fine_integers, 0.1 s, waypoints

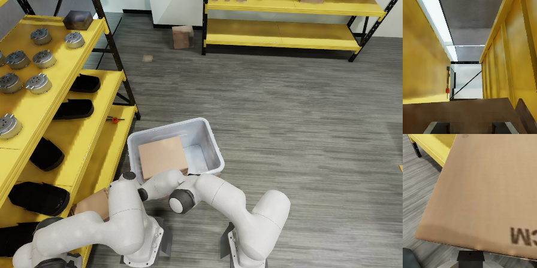R 160 486 228, -35 40 -85, 69 73 6, 0. L 28 764 210, 98 21 3, -3 -1 100, 35. Camera -164 -13 1559, 55 1 -84, 5 -100 2
15999,48607,22812,-9475,-24436,-3517,0,2757,76436,20983,10814,13358,13895,3499

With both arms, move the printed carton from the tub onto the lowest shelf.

14397,49784,23525,-9367,-24157,-3442,39,2513,76206,20145,10962,13517,13483,3611
